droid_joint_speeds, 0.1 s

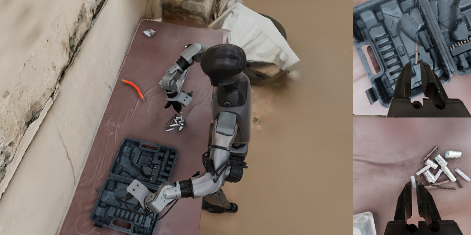R joints -75 -51 80 8 -3 -27 71, 202 -99 27, -32 12 -94, 39 92 -2, 6. L joints -16 70 12 22 -13 37 -67, 257 369 69, 44 -25 -86, -47 -88 1, 14. Camera 73 674 1119, 10 -55 -83, -98 -19 1

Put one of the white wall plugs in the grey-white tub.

[-0.27, -0.15, -0.10, 0.11, 0.34, -0.20, 0.33, 1.00, 0.00, 0.00, 0.00, 0.00, 0.00, 0.00, 0.00, 0.84]
